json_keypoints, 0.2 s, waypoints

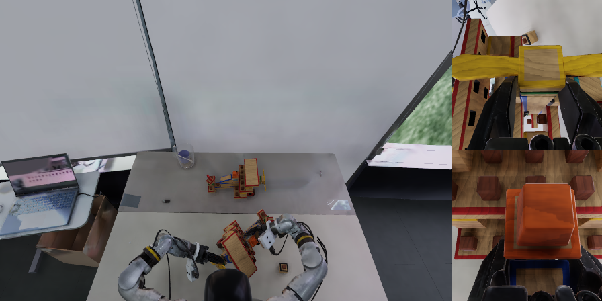R 274 -87 153, -11 83 -55, 66 48 58, 31. L 199 30 159, -13 -84 -52, 41 44 -80, 31. Camera -67 -1 1086, 65 -1 -76, -3 -100 -2
{"right": {"points": [286.7, -185.9, 219.6, 256.8, -99.0, 138.3, 290.4, -74.5, 168.2]}, "left": {"points": [214.1, 131.3, 221.6, 209.1, 41.4, 138.3, 188.3, 19.1, 179.3]}}

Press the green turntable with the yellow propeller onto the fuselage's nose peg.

{"right": {"points": [286.5, -184.1, 219.5, 266.4, -89.7, 147.4, 279.5, -80.1, 159.1]}, "left": {"points": [220.3, 127.2, 223.6, 212.1, 29.1, 154.2, 203.7, 20.5, 170.2]}}
